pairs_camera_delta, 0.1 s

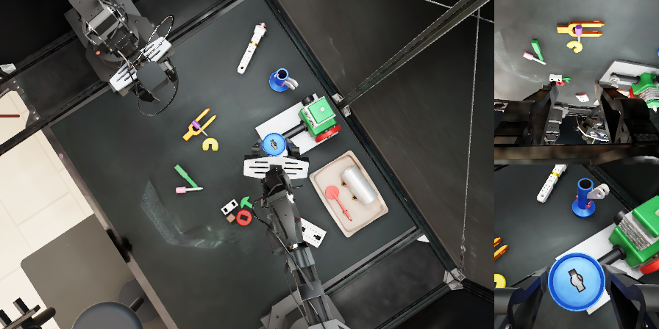R 68 -56 926, 3 -58 81, 100 4 0, 60. L -191 -170 860, 38 47 79, 73 -68 5, 44. Camera 1059, 0 -4 -100

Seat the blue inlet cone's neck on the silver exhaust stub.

R: position x=+6 y=-10 z=+6 rotation rx=-0.4 ry=-0.7 rz=+0.8 grip=-42 | L: position x=+0 y=+0 z=+0 rotation rx=+0.1 ry=-0.1 rz=+0.0 grip=+1
